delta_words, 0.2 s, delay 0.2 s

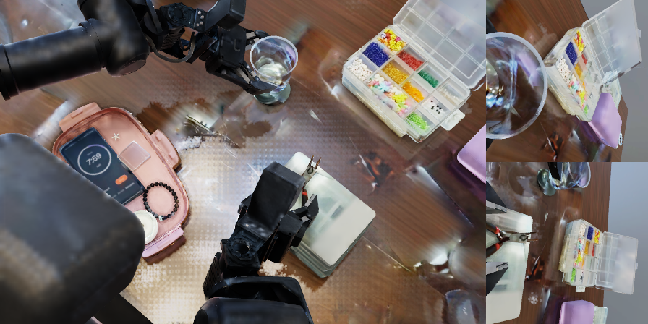R 74 857 292, 43 59 69, 85 0 -53, 51. L 54 950 563, 86 49 -9, -10 0 -99, 74. Camera 1027, 0 93 37, 100 0 0

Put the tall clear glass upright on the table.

R right 17 down 26 away 28 tipaway 0 close 1 L close 24
